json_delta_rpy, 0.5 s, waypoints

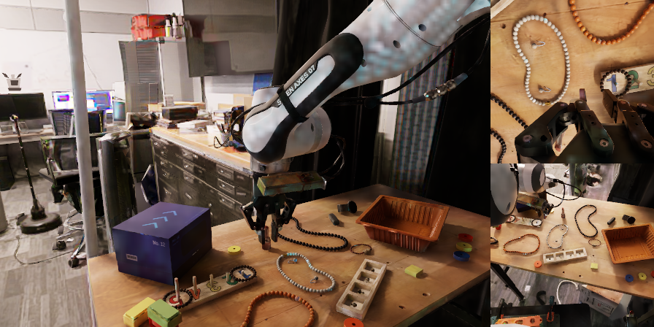R 599 -35 106, 2 2 -100, 38 92 2, 24. Camera 128 478 466, 70 -67 -25, -69 -72 -3

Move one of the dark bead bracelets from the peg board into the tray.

{"arm": {"position": {"x": 17.6, "y": 18.7, "z": -23.4}, "rotation": {"roll": -1.2, "pitch": 1.3, "yaw": -4.1}}}
